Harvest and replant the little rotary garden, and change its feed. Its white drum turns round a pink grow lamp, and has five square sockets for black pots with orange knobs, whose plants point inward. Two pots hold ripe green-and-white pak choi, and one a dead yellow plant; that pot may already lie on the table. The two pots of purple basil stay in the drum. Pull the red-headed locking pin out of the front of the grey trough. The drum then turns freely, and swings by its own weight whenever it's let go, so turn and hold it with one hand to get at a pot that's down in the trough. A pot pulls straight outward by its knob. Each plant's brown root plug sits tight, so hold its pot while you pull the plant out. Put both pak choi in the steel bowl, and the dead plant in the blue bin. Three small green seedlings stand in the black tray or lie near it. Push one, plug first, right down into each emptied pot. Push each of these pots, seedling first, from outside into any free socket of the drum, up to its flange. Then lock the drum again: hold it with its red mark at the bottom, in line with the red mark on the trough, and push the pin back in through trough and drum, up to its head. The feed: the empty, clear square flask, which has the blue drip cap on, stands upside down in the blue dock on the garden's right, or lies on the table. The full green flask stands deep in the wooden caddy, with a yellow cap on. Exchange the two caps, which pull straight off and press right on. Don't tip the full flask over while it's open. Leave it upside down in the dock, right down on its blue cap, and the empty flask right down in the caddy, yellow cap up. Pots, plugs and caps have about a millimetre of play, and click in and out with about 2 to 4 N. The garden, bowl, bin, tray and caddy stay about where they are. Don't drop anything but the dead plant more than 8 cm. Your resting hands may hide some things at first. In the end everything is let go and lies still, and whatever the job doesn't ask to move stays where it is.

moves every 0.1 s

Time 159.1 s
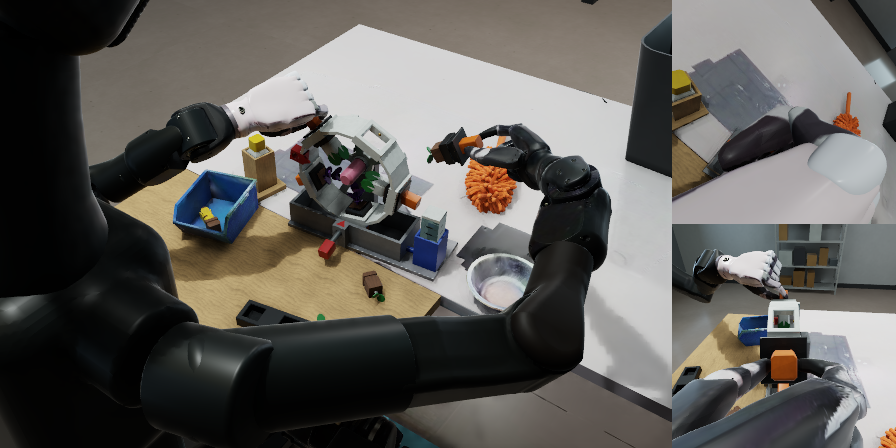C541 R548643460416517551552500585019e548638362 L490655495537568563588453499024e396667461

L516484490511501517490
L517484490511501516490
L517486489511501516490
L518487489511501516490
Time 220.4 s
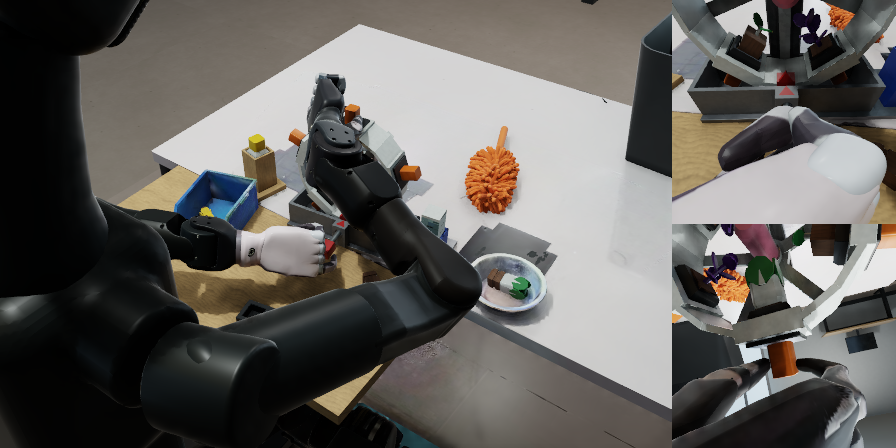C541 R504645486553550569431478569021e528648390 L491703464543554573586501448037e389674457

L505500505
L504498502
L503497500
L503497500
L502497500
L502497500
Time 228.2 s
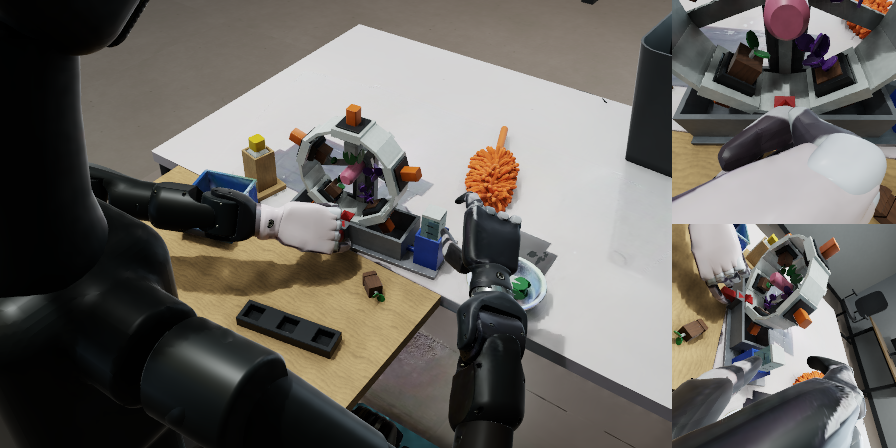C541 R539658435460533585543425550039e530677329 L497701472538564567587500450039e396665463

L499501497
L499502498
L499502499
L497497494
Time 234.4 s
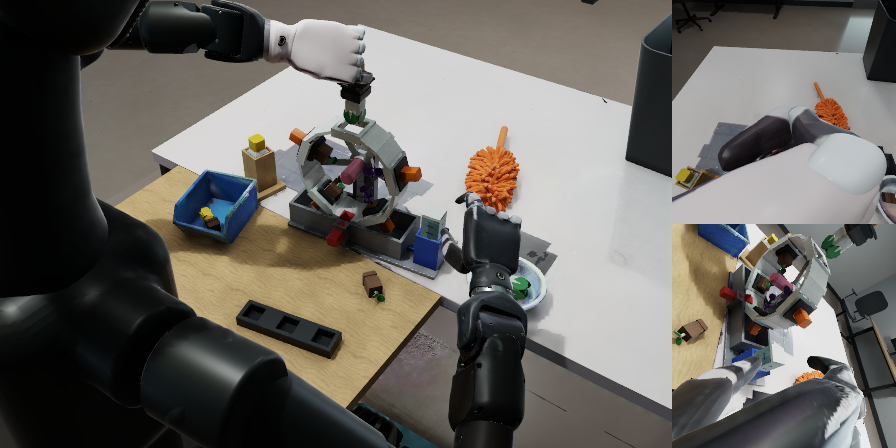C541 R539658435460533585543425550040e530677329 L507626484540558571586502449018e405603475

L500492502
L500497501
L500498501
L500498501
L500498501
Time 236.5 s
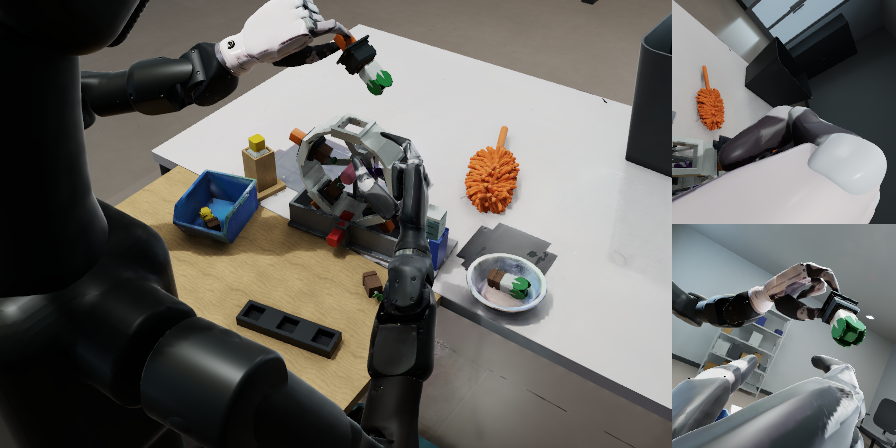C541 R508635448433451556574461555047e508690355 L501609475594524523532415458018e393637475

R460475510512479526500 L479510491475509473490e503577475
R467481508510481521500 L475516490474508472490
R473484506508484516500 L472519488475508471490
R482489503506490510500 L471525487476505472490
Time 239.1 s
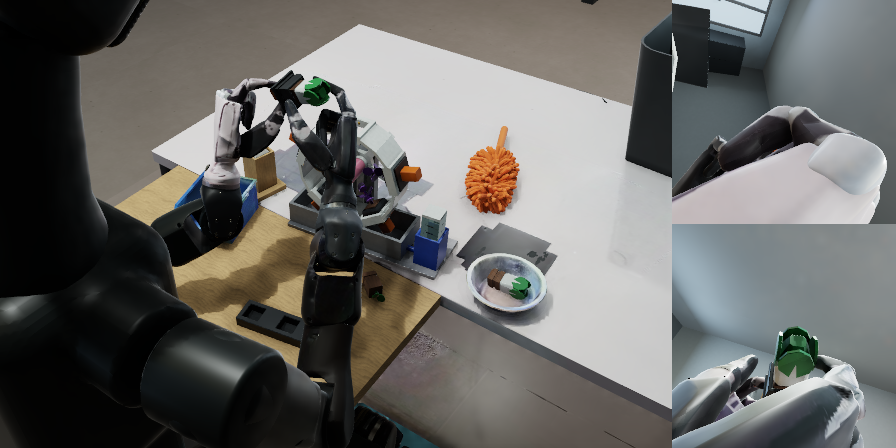C541 R487617454442422525567472568047e491689374 L479623465589459520456411509018e401689437

hold
R502501500
R502500500
hold
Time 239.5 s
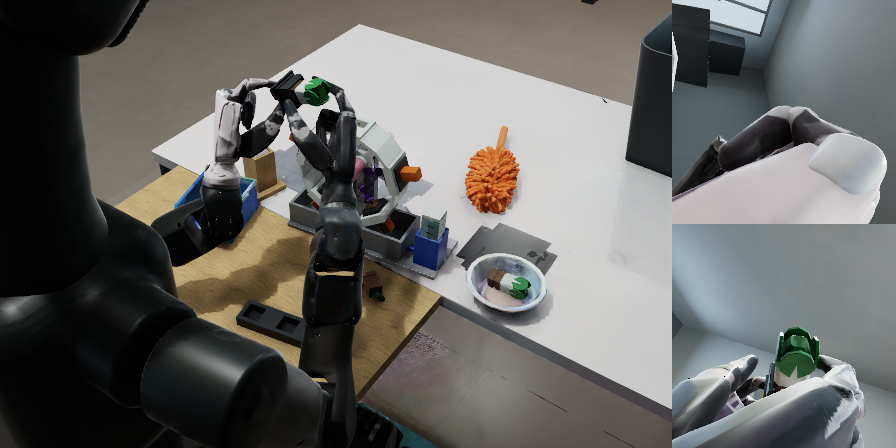C541 R487617454442422525567471568047e491689374 L479623465589459520456411509018e401689437

hold
hold
hold
R500500500500500500460
R500501500500500500460
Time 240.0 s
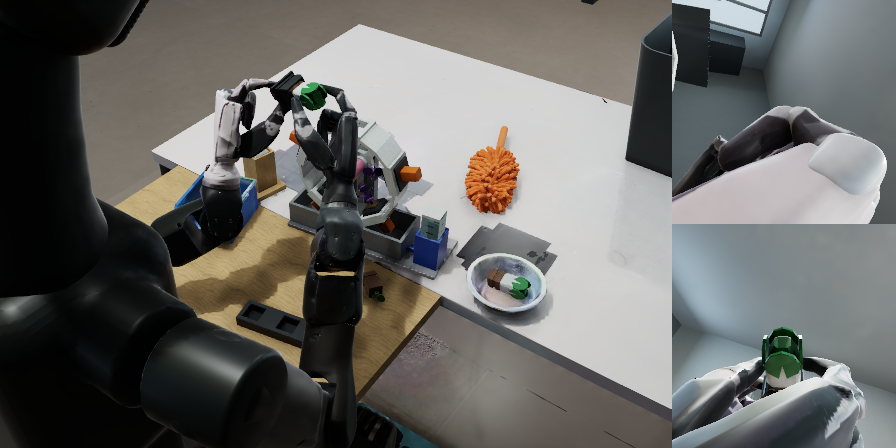C541 R488617454443422525568472568027e491689374 L479623465589459520456411509019e401689437

R499501500500500500476
R500500501500500500478
R500500501500499500478
R500500500500500500478
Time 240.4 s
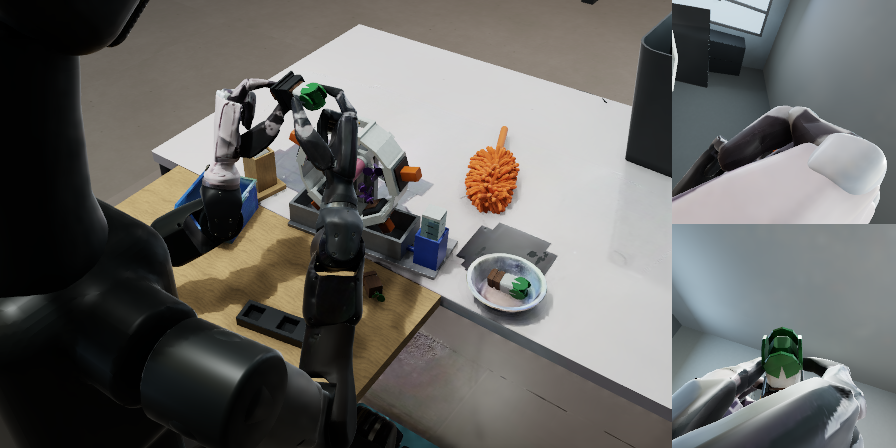C541 R488617454443422525568472568026e492689374 L479623465589459520456411510019e401689437

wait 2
R502499498
R504498495
R506496492
R509494489
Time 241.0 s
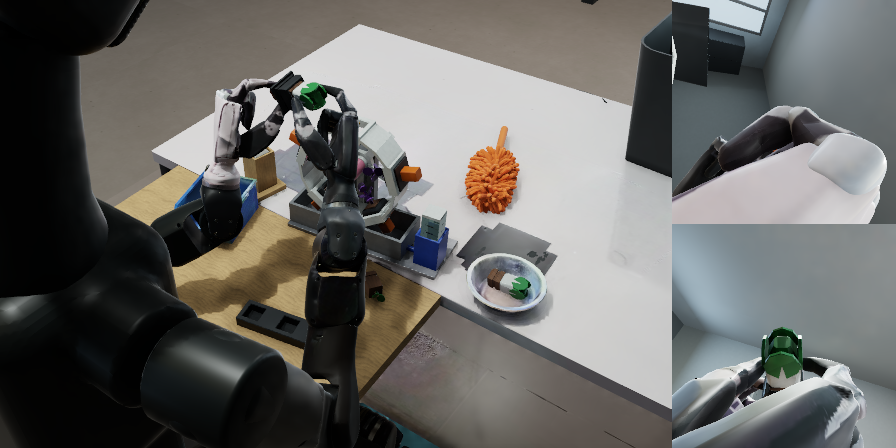C541 R488617454442423525567472569026e492689373 L479623465589459520456411510019e401689437

R515491482
R519489477e520501485
R517496483500504493490e526498485
R514504492500508485490
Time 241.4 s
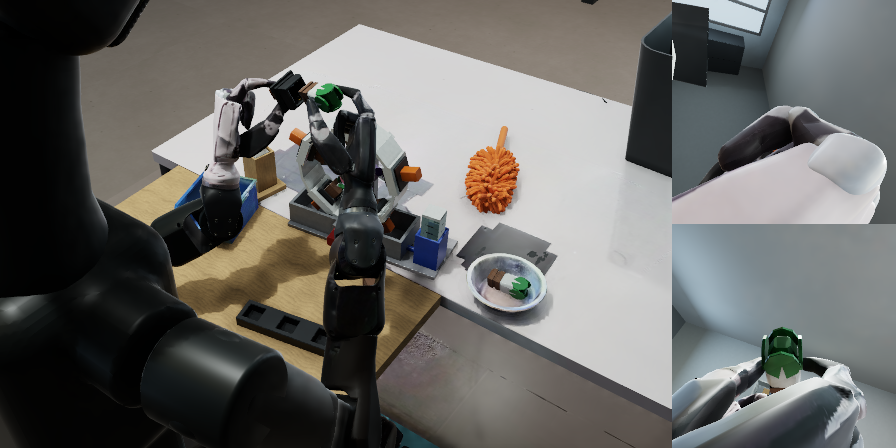C541 R494614447438426526567468566026e500688368 L479623465589458520456411509019e401689437

R519514499498513476490
R524520500496517470490
R534527501493519466490
R538531501491518465490
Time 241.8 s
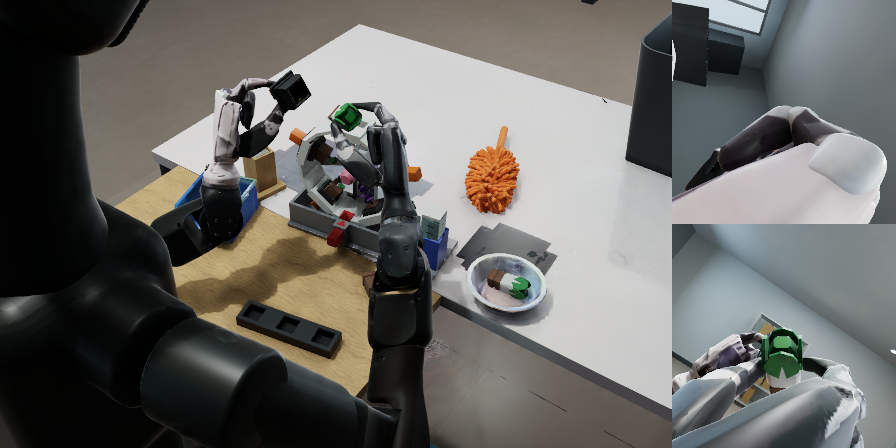C541 R500622447423453543564447556026e513685362 L479623465589458520456411509019e401689437

R543535501488518465490
R544536500486517465490
R545538499484515465490
R545538498483513465490
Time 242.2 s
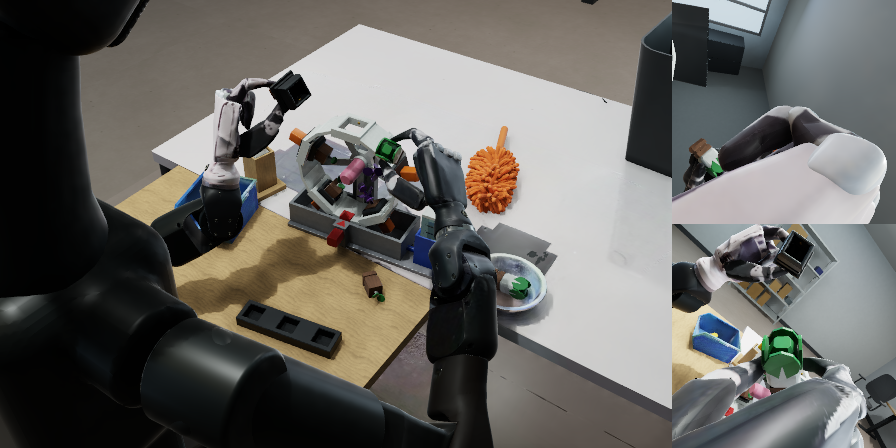C541 R518640449427509567543429556026e530676350 L479623465589458520456411509018e401689437

R546538497481512466490
R547537496480512467490
R548537494477511469490
R549538493475511470490
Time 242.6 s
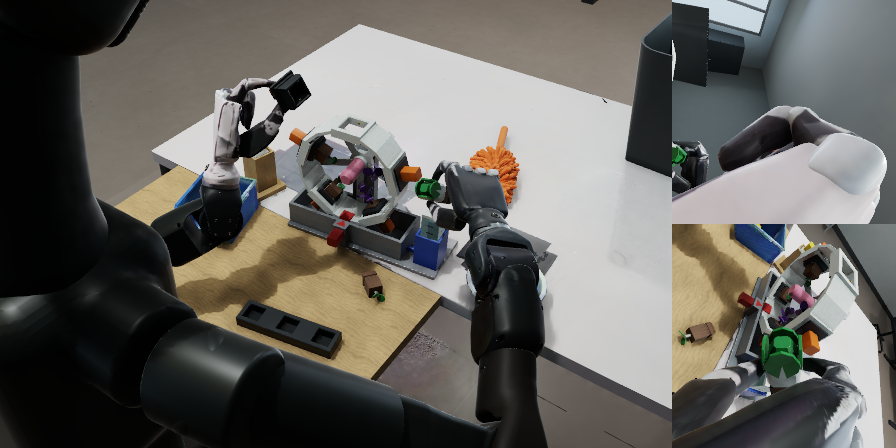C541 R536658448453559565520435573026e541664343 L479623465589458520456411509018e401689437

R550537491473511472490
R549537490471511475490
R546536488470512479490
R542534488470513483490
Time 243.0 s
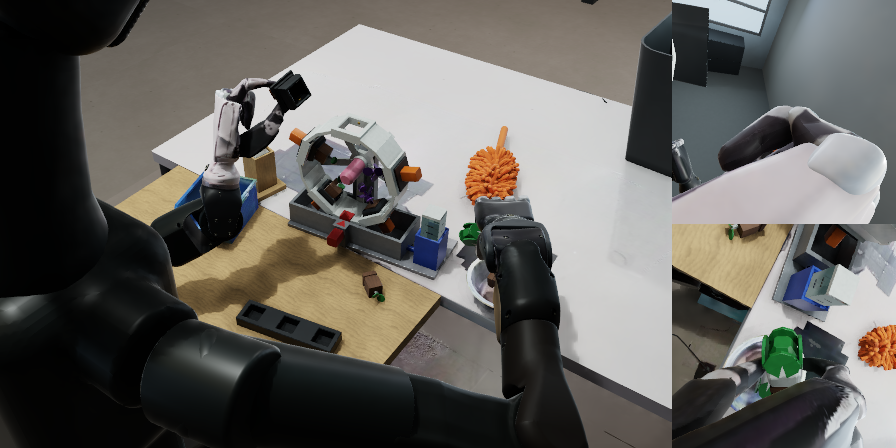C541 R554678442486593535516467593026e547653345 L479623465589458520456411509018e401689437

R531528492473513487490
R521523496477511490490
R508520502486506494490
R501519505493503496490e492511516
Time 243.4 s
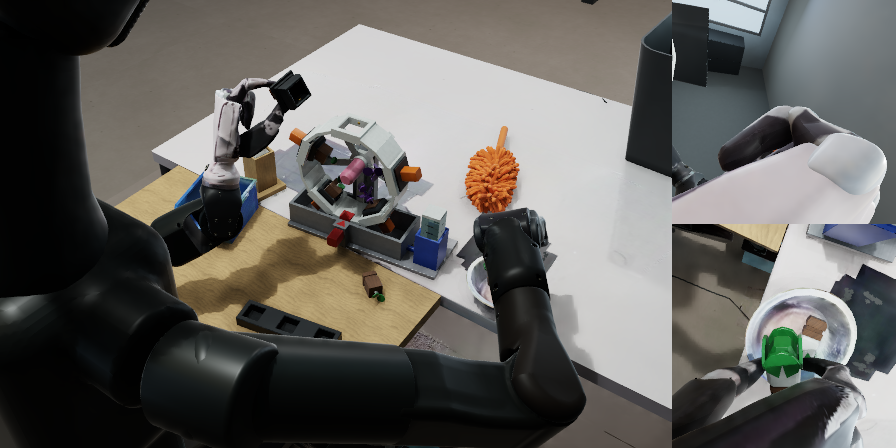C541 R564688439503600508527491596026e547649353 L479623465589458520456411509018e401689437

R500525503497502498490e490518508
R495531503
R496529499
R497522498
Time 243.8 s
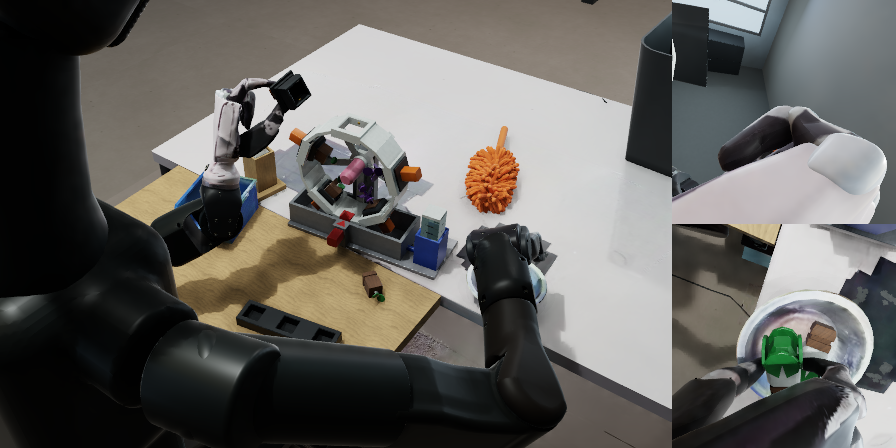C541 R564697440503600507529492595026e544654355 L479623465589458520456411509018e401689437

R498511500
R497506500
R497505499
R497505499
R497505499
R497505499
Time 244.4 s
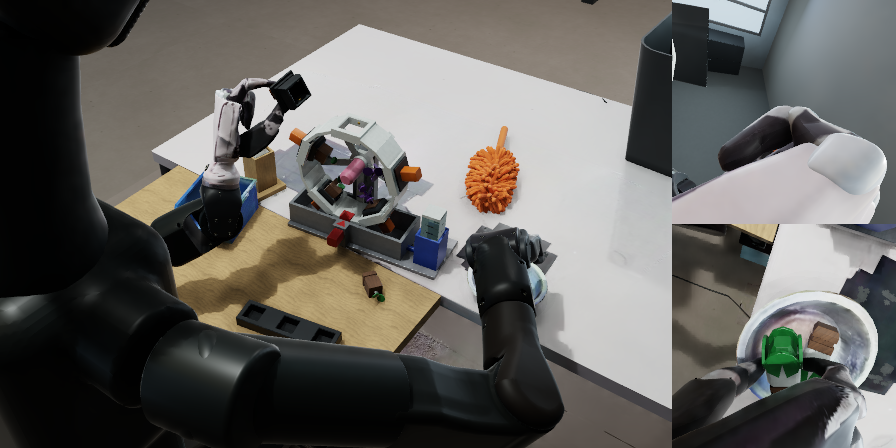C541 R564698440504600508529491595026e544655355 L479623465589458520456411509018e401689437

R497504499
R498504499
R498503499
R498503499
R498503499
R499503499
R499503499
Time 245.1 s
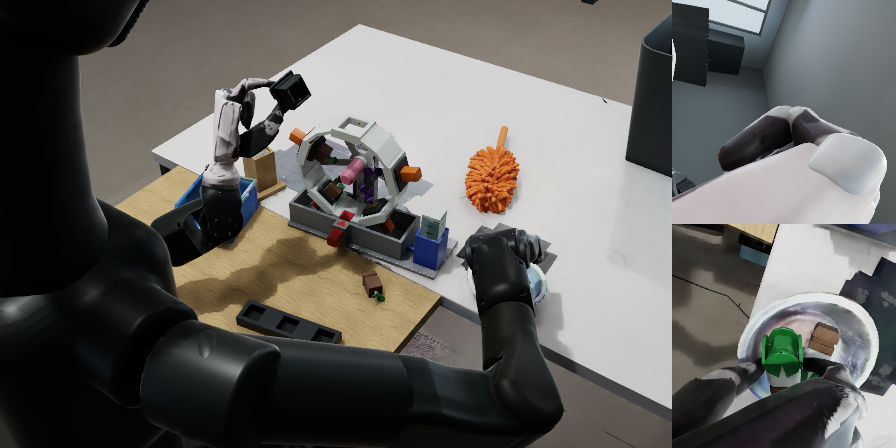C541 R563698440504600508528491596026e544656355 L479623465589458520456411509018e401689437

R499502499
hold
R503494502
R504492503
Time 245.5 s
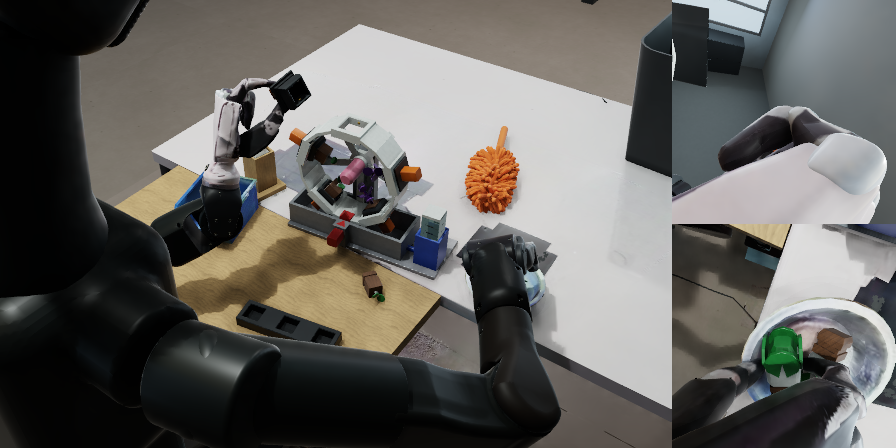C541 R562701439503600506528494596026e543657355 L479623465589458520456411509018e401689437

R503493503
R502495502
R502496501
R501498501
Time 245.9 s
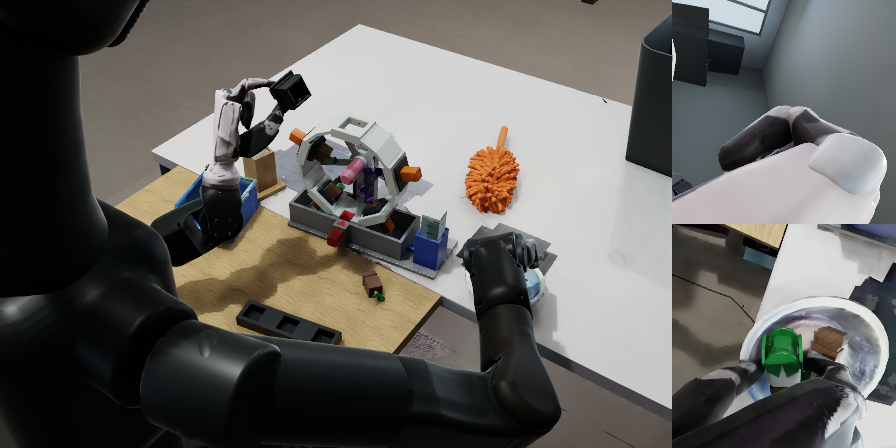C541 R562700440503600506528493596026e543656355 L479623465589458520456411509018e401689437

hold
hold
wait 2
R501500500500500500524
R501500500500500500524
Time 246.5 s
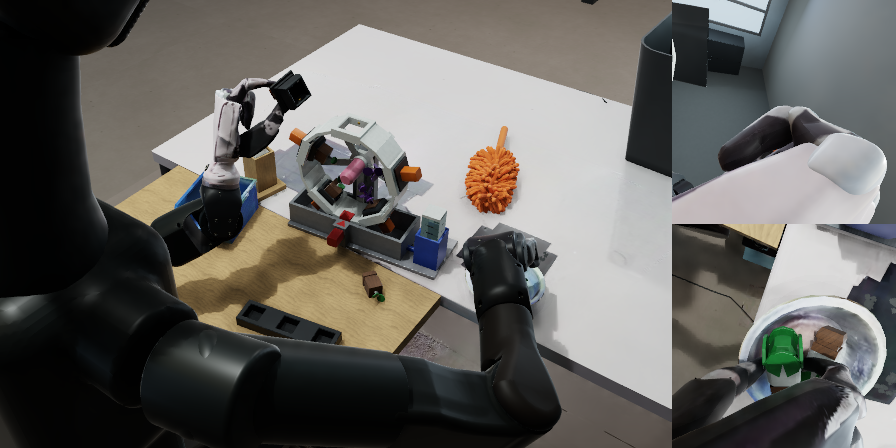C541 R562700440503600507528493596027e543656355 L479623465589458520456411509018e401689437

R500500500500500500514
hold
hold
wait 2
R500494499
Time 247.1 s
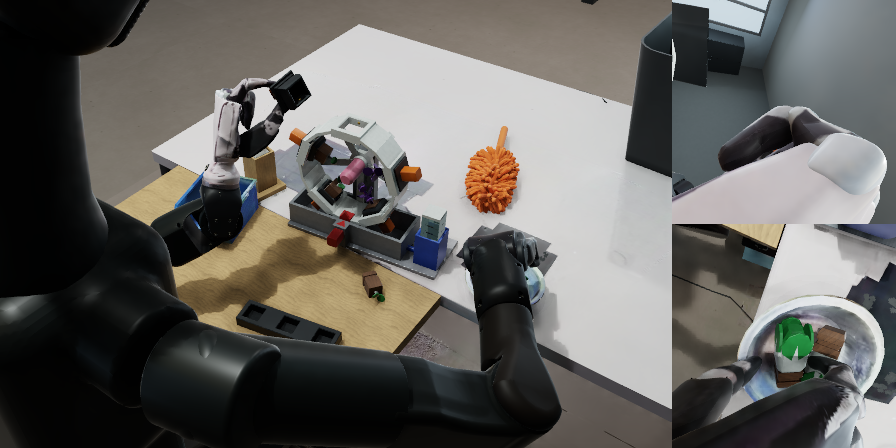C541 R562700440503600507528493596040e543656355 L479623465589458520456411509018e401689437

R500487499
R500478500
R501472501501499499500
R501479503502493492500
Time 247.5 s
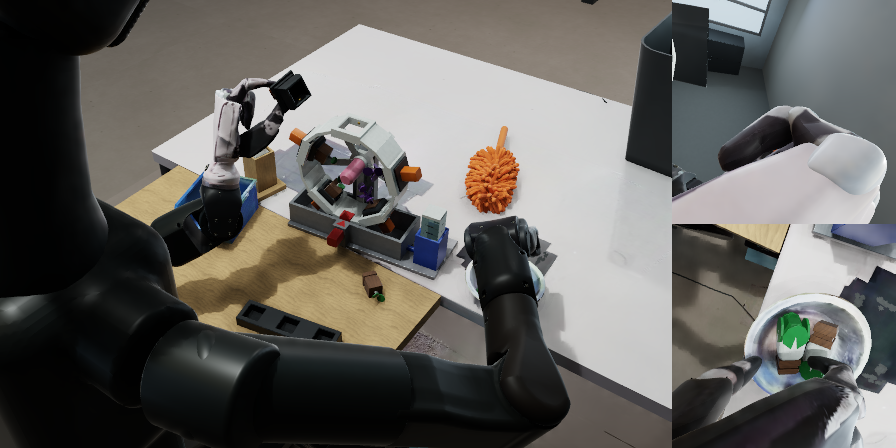C541 R562692440505600507526492596040e545653355 L479623465589458520456411509018e401689437

R501488504502487485500
R495496507503479480500
R491500508504473477500
R487503506505470478500
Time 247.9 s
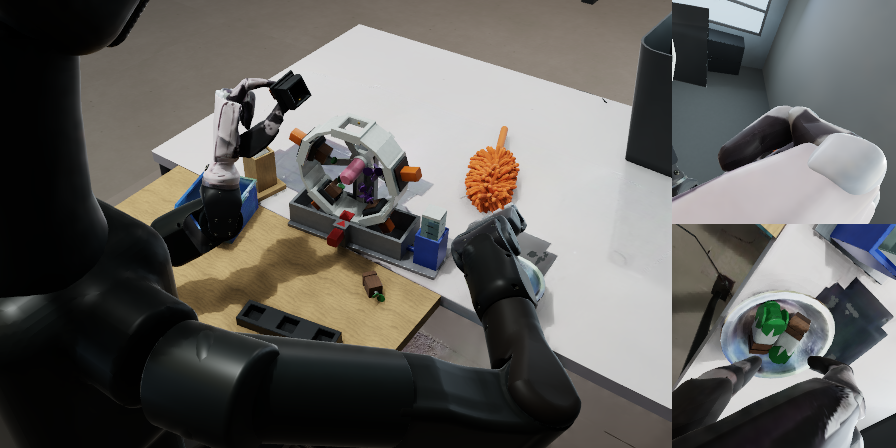C541 R561688444527595518496482598040e547651352 L479623465589458520456411509018e401689437

R485505503506469479500
R482506499506467482500
R478507495506466485500
R477506490505466487500
